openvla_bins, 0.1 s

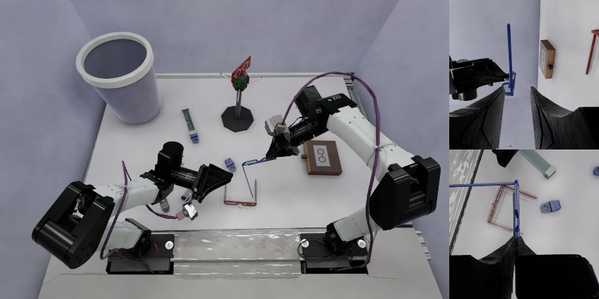R 134 19 741, -81 46 36, -27 -84 47, 3. L 10 91 735, 96 29 -4, -11 46 88, 30. Camera 851, 0 -49 -87

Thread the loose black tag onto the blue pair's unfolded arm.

128 128 128 128 128 128 0 128 129 128 128 128 129 89
